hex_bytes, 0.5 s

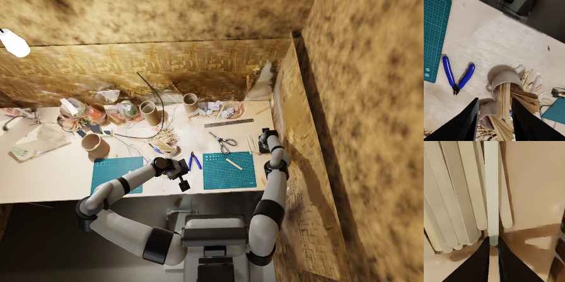R 307 1236 505, 11 99 9, 99 -11 4, 9. L -183 1074 320, -3 100 8, -90 1 -44, 34. Camera 1251, -2 91 42, 100 2 0

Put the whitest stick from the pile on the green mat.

71F6D5657877810561EDF8008008008008008009F6
